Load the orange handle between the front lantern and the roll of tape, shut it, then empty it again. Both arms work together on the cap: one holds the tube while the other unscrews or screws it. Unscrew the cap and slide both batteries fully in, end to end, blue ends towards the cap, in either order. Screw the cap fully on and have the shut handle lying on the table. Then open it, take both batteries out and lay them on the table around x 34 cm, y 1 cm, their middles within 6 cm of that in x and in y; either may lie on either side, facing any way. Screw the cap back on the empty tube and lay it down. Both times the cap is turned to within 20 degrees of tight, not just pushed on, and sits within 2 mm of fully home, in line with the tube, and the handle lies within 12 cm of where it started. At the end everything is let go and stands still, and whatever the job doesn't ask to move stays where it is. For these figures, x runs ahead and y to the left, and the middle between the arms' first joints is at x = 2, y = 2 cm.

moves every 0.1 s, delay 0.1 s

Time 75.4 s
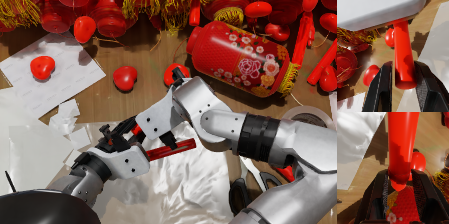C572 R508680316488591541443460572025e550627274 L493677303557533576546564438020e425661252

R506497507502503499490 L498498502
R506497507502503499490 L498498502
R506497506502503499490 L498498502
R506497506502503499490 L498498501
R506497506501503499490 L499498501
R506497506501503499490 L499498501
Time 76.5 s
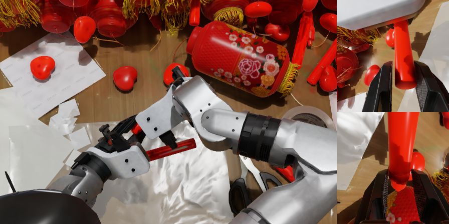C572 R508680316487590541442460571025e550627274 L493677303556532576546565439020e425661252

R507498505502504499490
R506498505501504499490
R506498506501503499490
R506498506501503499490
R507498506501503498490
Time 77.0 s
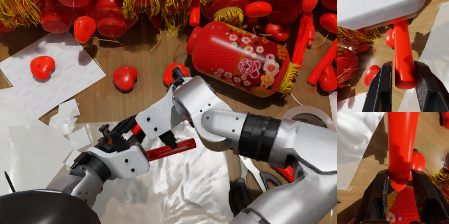C572 R508680316487590541443460571025e550627274 L493677303556532576546564439020e425661252

R507498505501503498490
R507498505502503498490
R507499505501504499490
R507499505501504498490
R504500502501502499490 L501501499500500500526
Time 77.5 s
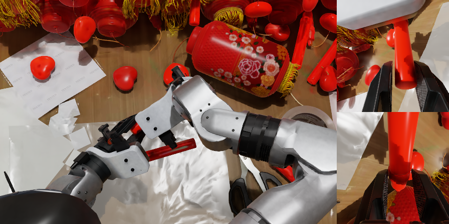C572 R507679316487590541443459571025e550627274 L493677303556532576546565439020e425661252

R500501500500500500490 L501501499500500500526
L501503498499501501520
R496498501 L502504498
R497498501 L490503488497501500500
R497498501 L479502479496501499500
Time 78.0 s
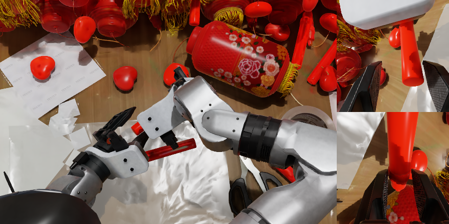C572 R508680316488591541443460572025e550627274 L492676303556531577547565440044e424660251

R498498502 L480500477496502498500
R502501501501492498490 L490497481491503492500
R506503499500484496490 L493498485486502487500
R509505498500478493490 L493500487482501485500
R509506498500476493490 L495499490482501484500
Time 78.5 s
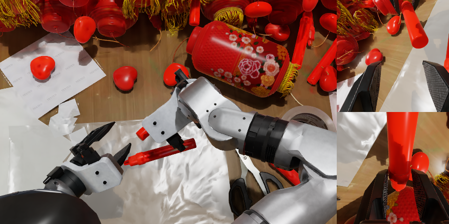C572 R510681315486591539435462565025e552626272 L483676296558534574553554434044e416658243

R509506498500476493490 L497499491482502484500
R510506498499477493490 L497500491481501484500
R510506498499477492490 L498502494487501489500
R511506498500477492490 L500504496492501495500
R512506498500477492490 L501504498496501499500
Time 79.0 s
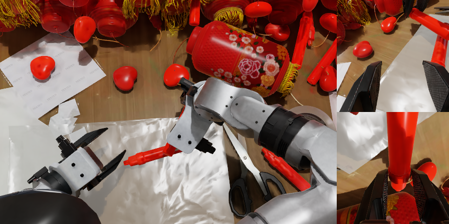C572 R514684313482593532413470539025e554623270 L481674294565535568562527426044e413657237

R512506498500477492490 L501506497497501500500
R512506499499477492490 L501506497497501500500
R514507497499477492490 L501505497
R515514496498480492490 L501506497497502500500
R516521495498483491490 L501506497497502500500
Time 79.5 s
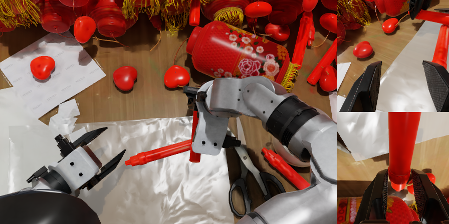C572 R518686313479594526403477506025e553622270 L481674294565535567562526426044e412656237

R510516498499490494516 L501506497497501500500
R505506501500496497516e500507501 L501506497497501500500
R504503500500499498513 L501506497
R506504499 L501506497497501500500
R506504499499501497500 L501506497497501501500
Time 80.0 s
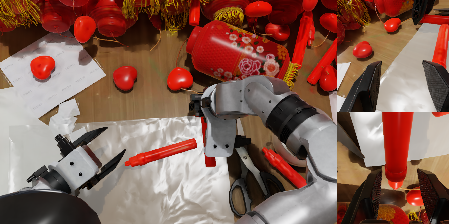C572 R519689312480595524402481493038e553624271 L481674294566534567562526426044e412656237

R505504499498501498500 L501506497497501501500
R505504498 L501506497497501501500
R506497496 L502505497
R506492495 L502504497
R505488495 L502504497
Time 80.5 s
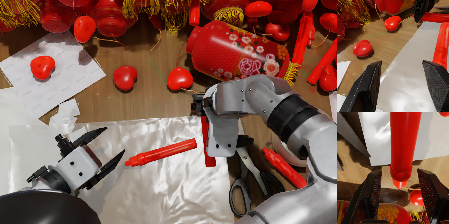C572 R522689312482596524402483494039e553624271 L481674294565535567562526426044e412656237

R500487497 L502504497
R500488499 L502503497
R499490499 L502503497e498496503
R499491500 L502503497e498496503
R499491500 L502504497
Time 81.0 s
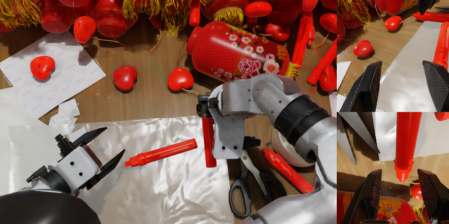C572 R523685310483596523401484494039e554621269 L481674294565535567562527426044e412656238

R500491500 L502505497
R500491500 L501504498
R499494500 L500505498
R499496501 L500504498
R499497502 L500504498
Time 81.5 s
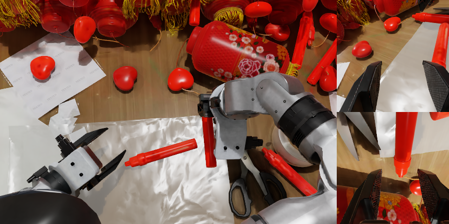C572 R523682309483596523402484494039e555620268 L481674293566535567562526426044e412656238

R499498502 L500505498
R499498502 L501504498
R499498502 L501504498
R499498502 L501505498
R500498502 L501504498
R499498502 L501504498
R500498502 L501505498
R500498502 L501504498
R499498502 L501504498
R499498502 L501504498
R497505503 L501504498
R495511504 L501504498
R495517506500500499500 L501504498
R497519506 L500503499
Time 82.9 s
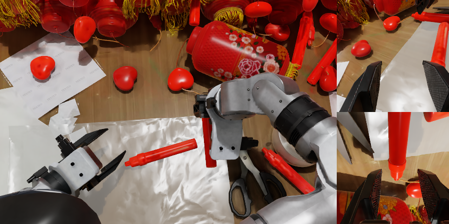C572 R521684310481596522402482494039e554621269 L481675293566536566561526425044e412656238

R499515505
R501511504
R501507504
R501506503
R501505502500500499460
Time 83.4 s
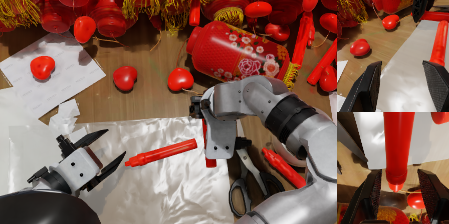C572 R520689311482596522402483494039e553624271 L481675293566536566561525425044e412656238

R501505500499500499460
R500504498498499500476
R500504498498499500476
R500504497499499499476
R498494498499503500490
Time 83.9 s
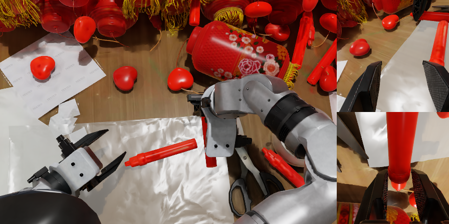C572 R520689312482596523402483494024e552624271 L481675293566536566561525425044e412656238

R497485500500508502490
R494483502500514505490
R490485506501518508490
R488489506501520508490
R490492505501521508490
